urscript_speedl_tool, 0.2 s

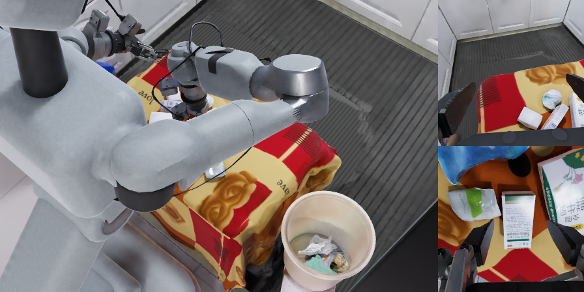R -32 1210 762, 18 98 -2, -14 5 99, 67. L -175 1041 958, 61 57 55, 67 -1 -74, 100. Camera 1810, 0 86 51, 100 0 0

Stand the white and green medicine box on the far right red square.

speedl(in_tool([-0.001, 0.002, 0.135, -0.01, 0.00, 0.01]), a=5) # right
rq_move(88) # right
speedl(in_tool([0.000, 0.000, 0.000, 0.00, 0.00, 0.00]), a=5) # left
rq_move(0) # left
